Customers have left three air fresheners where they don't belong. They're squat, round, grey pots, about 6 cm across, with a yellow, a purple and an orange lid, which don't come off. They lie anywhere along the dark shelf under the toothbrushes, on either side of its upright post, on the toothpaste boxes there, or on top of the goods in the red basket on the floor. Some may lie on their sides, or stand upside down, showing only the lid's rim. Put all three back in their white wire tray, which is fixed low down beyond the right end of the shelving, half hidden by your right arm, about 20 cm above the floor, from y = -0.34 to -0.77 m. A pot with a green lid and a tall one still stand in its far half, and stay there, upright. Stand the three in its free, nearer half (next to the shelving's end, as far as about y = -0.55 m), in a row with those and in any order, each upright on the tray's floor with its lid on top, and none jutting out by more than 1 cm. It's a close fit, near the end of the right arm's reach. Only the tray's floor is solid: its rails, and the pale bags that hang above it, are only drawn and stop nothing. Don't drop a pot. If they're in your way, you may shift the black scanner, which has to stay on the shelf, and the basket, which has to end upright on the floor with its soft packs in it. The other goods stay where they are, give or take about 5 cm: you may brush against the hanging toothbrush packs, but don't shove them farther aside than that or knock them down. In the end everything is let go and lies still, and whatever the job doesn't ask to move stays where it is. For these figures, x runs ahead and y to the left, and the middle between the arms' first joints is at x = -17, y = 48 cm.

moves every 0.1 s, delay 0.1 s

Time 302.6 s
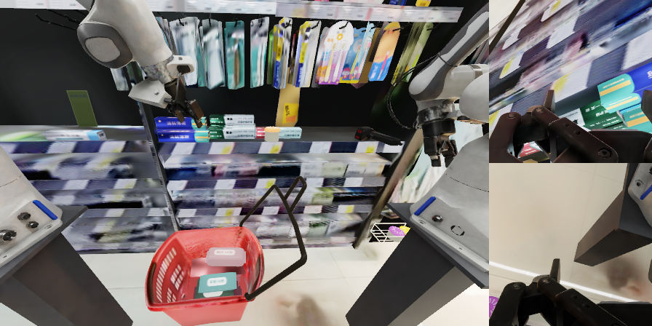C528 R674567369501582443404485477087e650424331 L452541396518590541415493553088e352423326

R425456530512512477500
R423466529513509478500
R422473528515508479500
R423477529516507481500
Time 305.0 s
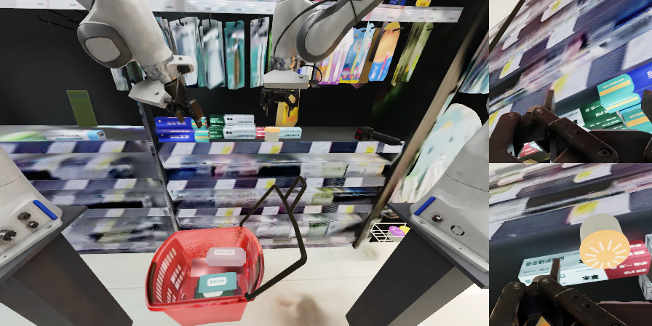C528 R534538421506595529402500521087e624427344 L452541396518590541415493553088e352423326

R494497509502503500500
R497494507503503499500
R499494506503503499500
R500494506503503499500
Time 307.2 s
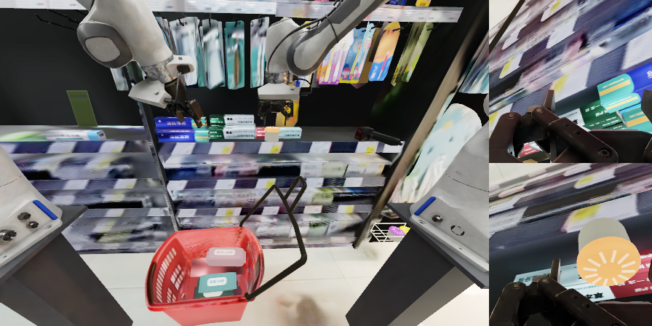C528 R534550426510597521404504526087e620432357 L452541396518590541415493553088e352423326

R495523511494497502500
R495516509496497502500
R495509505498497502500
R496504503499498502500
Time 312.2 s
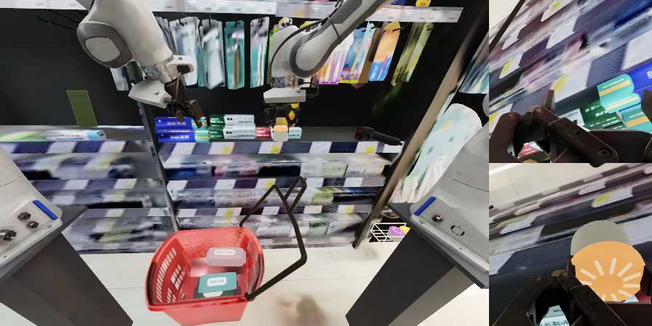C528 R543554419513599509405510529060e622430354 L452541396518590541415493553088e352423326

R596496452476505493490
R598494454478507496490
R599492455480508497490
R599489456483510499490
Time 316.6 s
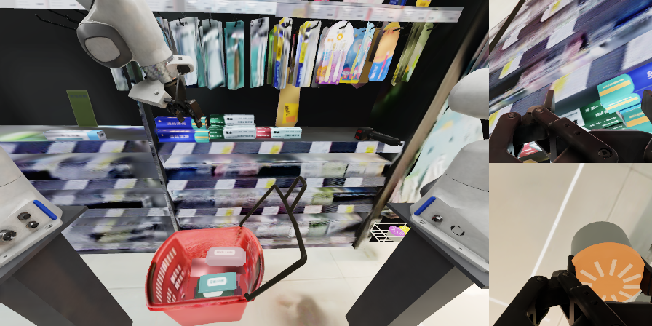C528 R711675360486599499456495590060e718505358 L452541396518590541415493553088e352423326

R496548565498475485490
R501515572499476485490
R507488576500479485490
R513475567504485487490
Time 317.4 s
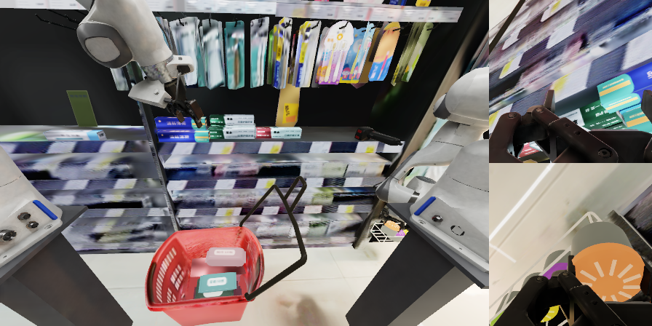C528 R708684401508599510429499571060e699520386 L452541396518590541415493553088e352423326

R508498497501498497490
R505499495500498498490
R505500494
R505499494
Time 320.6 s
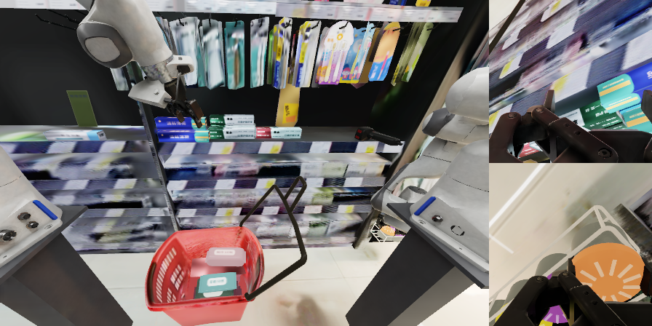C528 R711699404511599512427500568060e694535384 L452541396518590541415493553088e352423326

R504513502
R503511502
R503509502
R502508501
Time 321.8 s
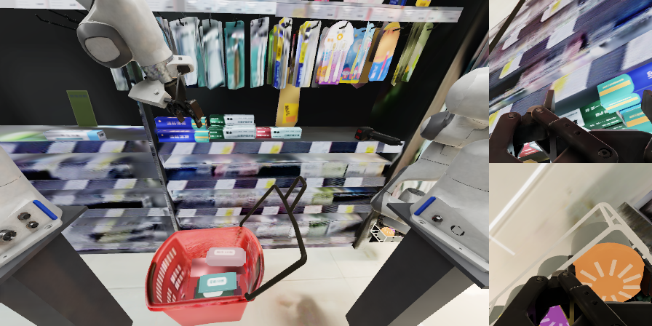C528 R713702405511599511428500569060e693539383 L452541396518590541415493553088e352423326

hold
hold
hold
R498501499499500501519
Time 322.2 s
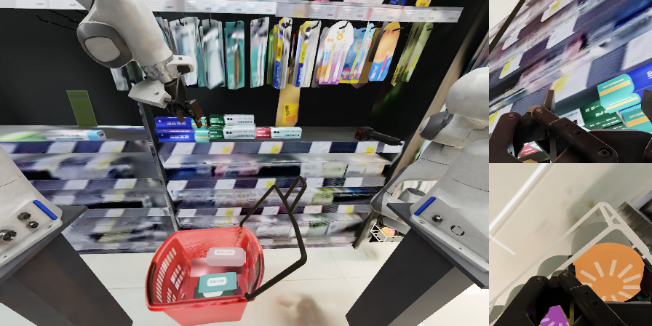C528 R713702405511599511428500569060e693539383 L452541396518590541415493553088e352423326

R498501499499500501519
R498501499499500501519
R500499500500500500513
R502494500
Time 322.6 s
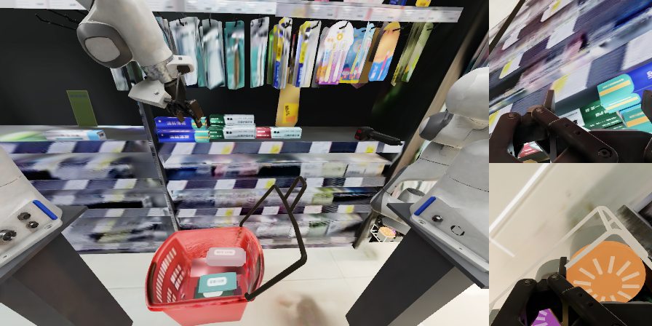C528 R712703405510599511428500569077e693539383 L452541396518590541415493553088e352423326

R502490500
R502480500
R502470500
R501456497
R499444493
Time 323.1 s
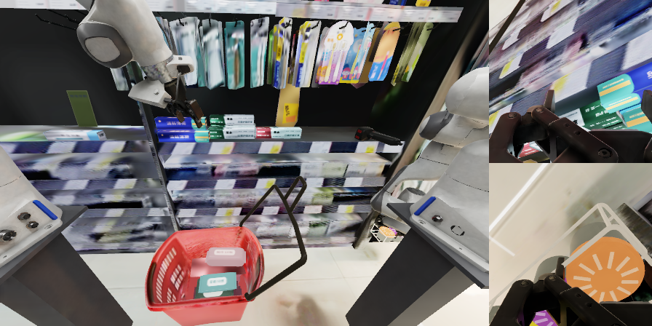C528 R713701406511599511428500569079e693537384 L452541396518590541415493553088e352423326

R498438486499500500508
R497436480499500501508
R496445480499500501506
R496455482
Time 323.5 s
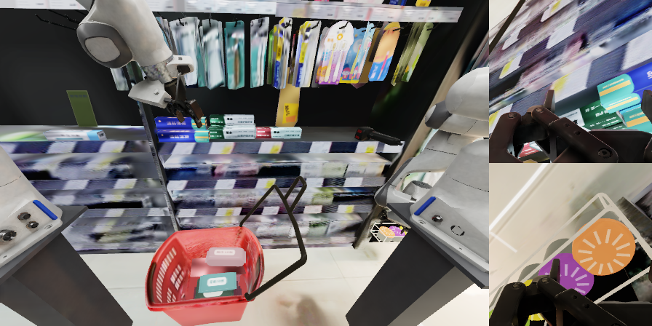C528 R714690404512599511428501569087e696527386 L452541396518590541415493553088e352423326

R496467486
R496476491
R496481494
R497484496
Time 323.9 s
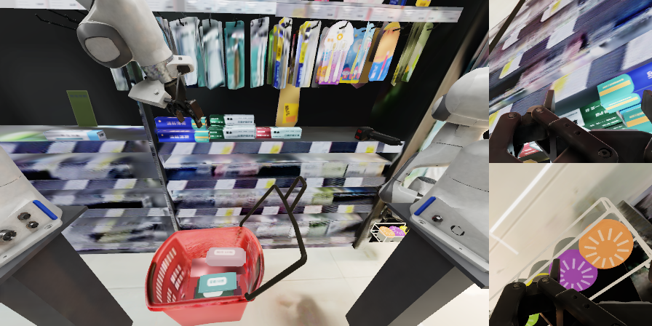C528 R713684401511599510428501569087e698520386 L452541396518590541415493553088e352423326

R498485497
R499486498
R498487498
R498491498
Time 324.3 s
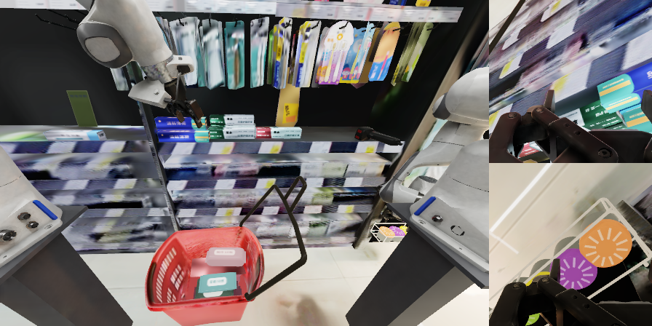C528 R713682400511599510428501569087e699519386 L452541396518590541415493553088e352423326

R498494499
R498498500
R498501501
R499503502
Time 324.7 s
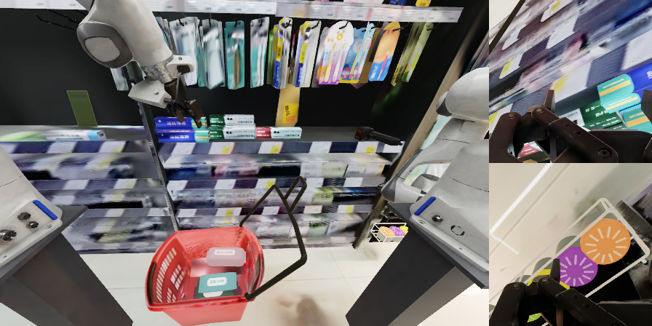C528 R713679400511599510428501569087e700516386 L452541396518590541415493553088e352423326

R500503502
R501503501
R501503500
R501503500
R501503500
R501503500
R501503500
R501503500
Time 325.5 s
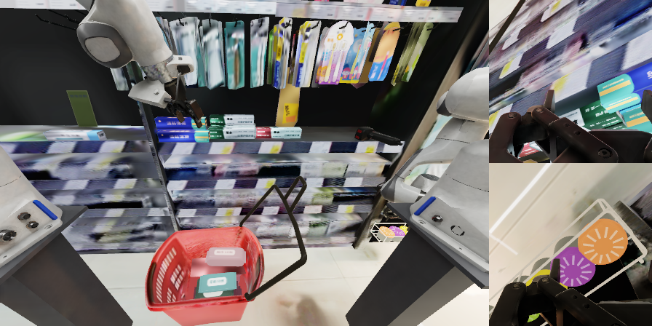C528 R712679400510599510428500569087e700516386 L452541396518590541415493553088e352423326

R502503500
R502503501
R502502501
hold
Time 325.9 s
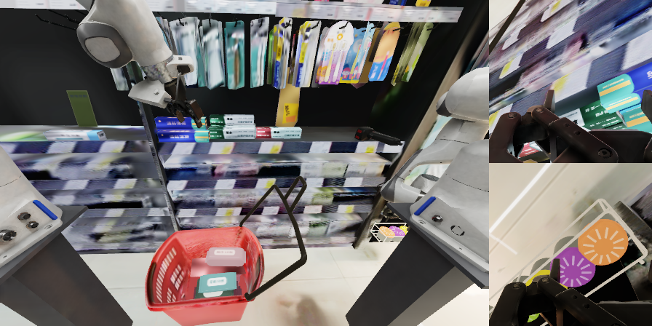C528 R713680400511599511428500569087e700517386 L452541396518590541415493553088e352423326

hold
hold
hold
hold
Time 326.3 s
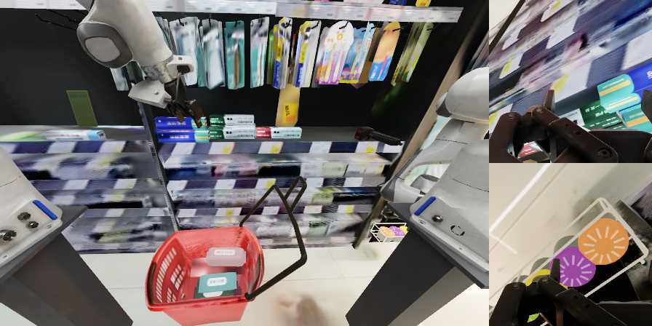C528 R713680400511599511428500569087e700517386 L452541396518590541415493553088e352423326

hold
hold
hold
hold
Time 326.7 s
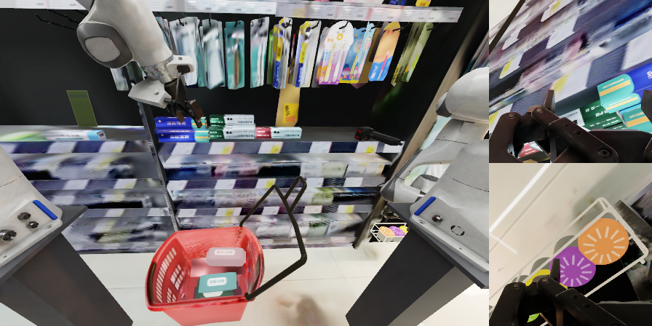C528 R713680400511599511428500569087e700517386 L452541396518590541415493553088e352423326

hold
hold
hold
hold
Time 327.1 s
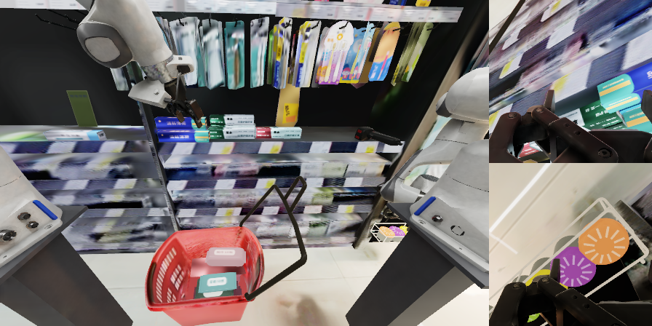C528 R713680400511599511428501569087e700517386 L452541396518590541415493553088e352423326

hold
hold
hold
hold
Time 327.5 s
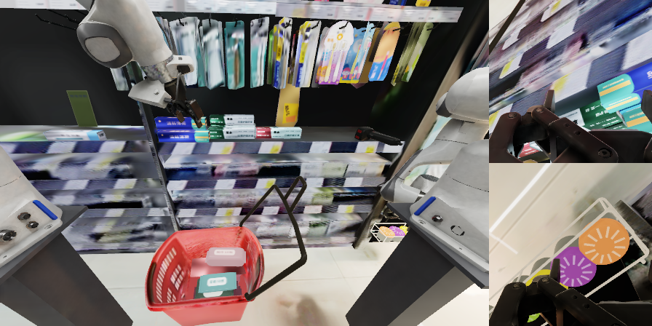C528 R713680400511599511428501569087e700517386 L452541396518590541415493553088e352423326

done
